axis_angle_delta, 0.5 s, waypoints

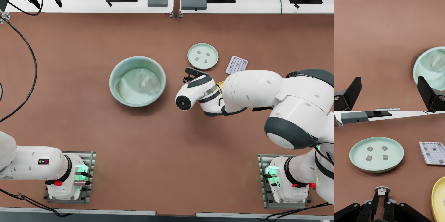R 489 -123 33, 68 -29 -67, -38 -92 2, 16. L 612 523 417, 3 -5 -100, 1 -100 5, 89. Camera -55 37 1038, 33 1 -94, 1 -100 -1

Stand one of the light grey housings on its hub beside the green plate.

right position: 1.2 0.1 -1.4; rotation: -0.02 -0.98 -0.18 2.1; gripper: 0.5
